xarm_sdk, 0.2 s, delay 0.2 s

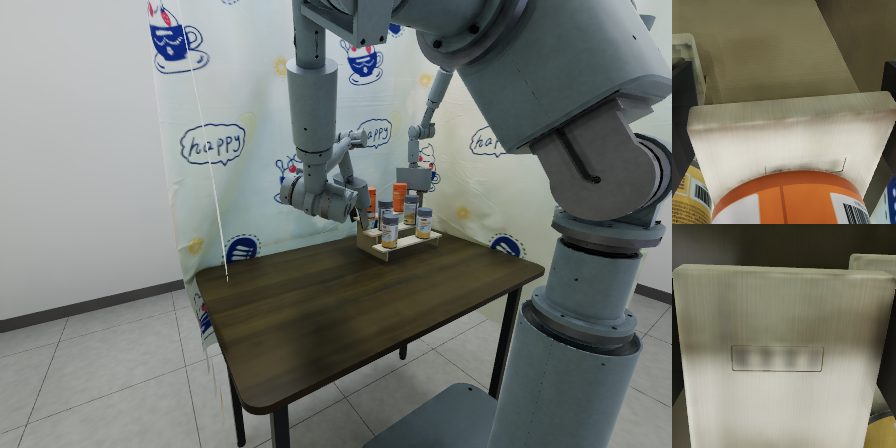R 517 -321 124, -6 -3 -100, -100 -5 6, 57. L 517 -51 121, 12 -37 -92, 99 1 12, 58. Camera -303 570 430, 81 -51 -30, -54 -84 0
right.set_servo_cartesian([517.0, -321.0, 124.0, 176.4, -1.3, -87.3])
right.set_gripper_position(548)
left.set_servo_cartesian([516.9, -51.4, 121.0, 172.5, 21.7, 87.7])
left.set_gripper_position(564)

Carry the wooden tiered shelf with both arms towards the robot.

right.set_servo_cartesian([517.5, -322.9, 119.8, 176.7, -1.6, -89.2])
right.set_gripper_position(364)
left.set_servo_cartesian([517.5, -52.1, 117.7, 172.3, 21.7, 87.6])
left.set_gripper_position(367)
